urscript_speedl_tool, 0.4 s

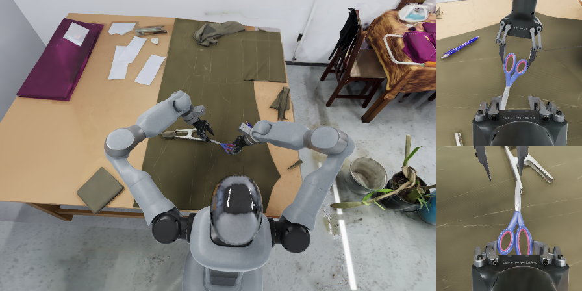R 76 1191 681, -46 87 19, 39 1 92, 66. L -27 1126 707, 50 86 -10, -20 0 -98, 51. Camera 1267, 1 86 51, 100 -1 0

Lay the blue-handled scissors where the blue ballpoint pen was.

speedl(in_tool([0.037, -0.078, -0.002, 0.07, 0.01, -0.15]), a=5) # right
rq_move(195) # right
speedl(in_tool([0.005, 0.048, 0.082, -0.11, -0.01, 0.19]), a=5) # left
rq_move(126) # left
